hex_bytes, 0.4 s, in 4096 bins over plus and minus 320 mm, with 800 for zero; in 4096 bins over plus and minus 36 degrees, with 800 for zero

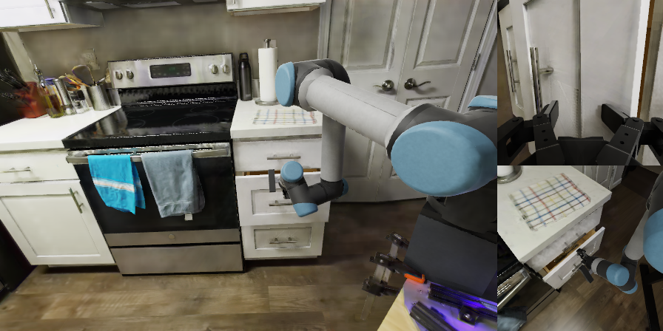R 131 619 961, 1 69 73, 1 -73 69, 54. Camera 355, -3 46 89, 100 6 0

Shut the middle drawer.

7FF85686C7A48008035F6
